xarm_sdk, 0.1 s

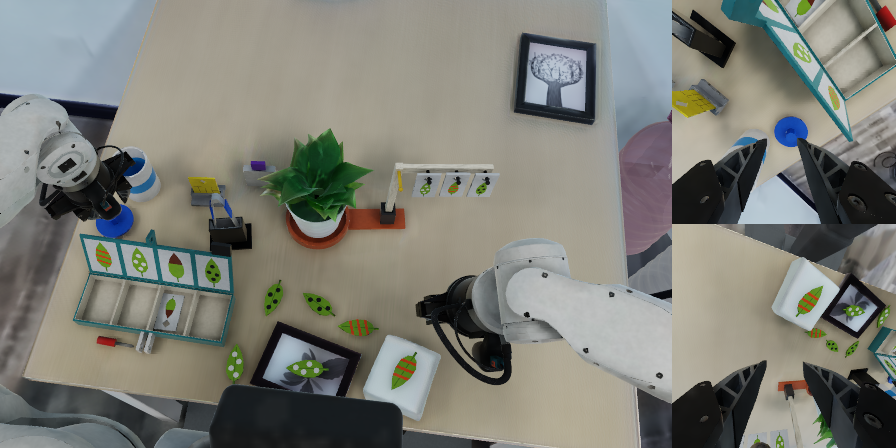R 302 -152 164, 19 21 -96, -23 96 16, 43. L 432 414 103, 11 4 -99, -75 66 -5, 37. Camera 20 -25 988, 43 6 -90, 13 -99 0
right.set_servo_cartesian([301.8, -151.8, 163.9, 170.6, 13.5, -168.5])
right.set_gripper_position(464)
left.set_servo_cartesian([432.2, 414.2, 103.1, -176.9, 5.7, -131.3])
left.set_gripper_position(393)

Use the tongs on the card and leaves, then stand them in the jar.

right.set_servo_cartesian([302.2, -164.9, 166.9, 170.7, 14.2, -168.5])
right.set_gripper_position(452)
left.set_servo_cartesian([430.1, 404.0, 114.3, -175.8, 7.4, -134.3])
left.set_gripper_position(401)
